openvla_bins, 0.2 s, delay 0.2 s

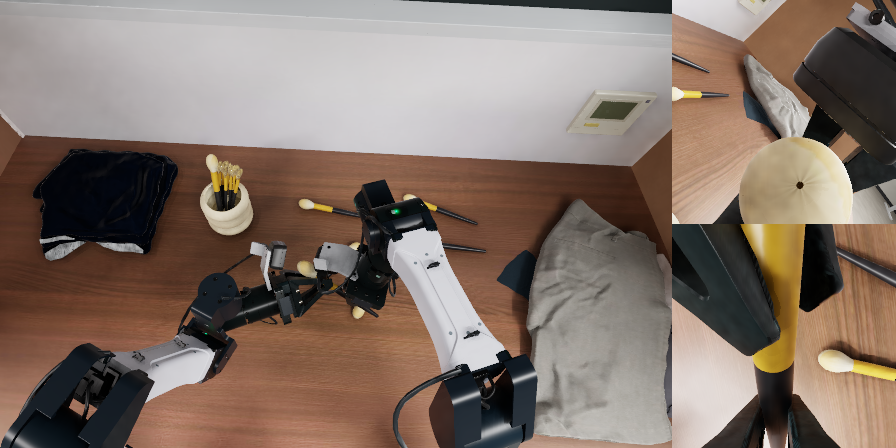R 30 130 768, -32 56 77, 25 -73 64, 12. L -22 102 756, 94 -27 21, 27 17 -95, 21. Camera 903, 2 -47 -88

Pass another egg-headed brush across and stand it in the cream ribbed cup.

128 128 128 128 128 128 22 128 128 128 128 128 128 34
